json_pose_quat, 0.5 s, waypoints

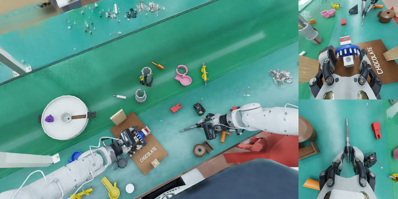R 258 -302 23, 30 62 -73, 95 -15 26, 19. L 337 -6 53, 12 -93 -36, -99 -10 -10, 74. Camera 216 4 910, 29 -14 -95, -44 -90 0
{"right": {"position": [0.258, -0.302, 0.023], "rotation": [0.133, -0.674, -0.639, -0.346], "gripper": 0.019}, "left": {"position": [0.337, -0.006, 0.053], "rotation": [0.350, 0.591, -0.574, 0.446], "gripper": 0.074}}

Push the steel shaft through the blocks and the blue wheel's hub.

{"right": {"position": [0.289, -0.268, 0.070], "rotation": [0.146, -0.628, -0.673, -0.362], "gripper": 0.000}, "left": {"rotation": [0.350, 0.590, -0.575, 0.446], "gripper": 0.033}}
